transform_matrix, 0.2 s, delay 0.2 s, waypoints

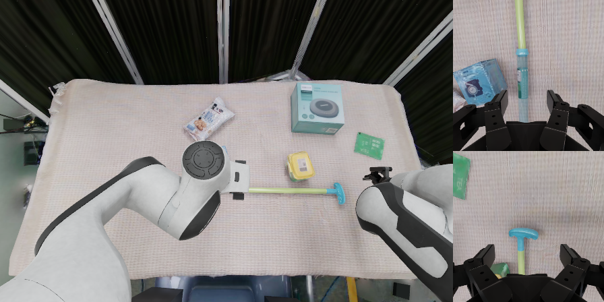R 425 -397 154, 15 1 -99, -99 -5 -15, 85. L 417 47 160, 9 -1 -100, -100 0 -9, 52. Camera 254 2 867, 36 3 -93, 7 -100 0
right matrix: 0.047 -0.988 0.149 0.425 -0.999 -0.046 0.013 -0.397 -0.006 -0.149 -0.989 0.154; gripper: 0.085
left matrix: -0.003 -0.996 0.094 0.417 -1.000 0.003 -0.006 0.047 0.006 -0.095 -0.996 0.160; gripper: 0.052

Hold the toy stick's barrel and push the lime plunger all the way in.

right matrix: 0.056 -0.986 0.156 0.446 -0.998 -0.054 0.013 -0.415 -0.005 -0.157 -0.988 0.099
left matrix: 0.004 -0.996 0.086 0.434 -1.000 -0.004 -0.005 0.018 0.006 -0.086 -0.996 0.105
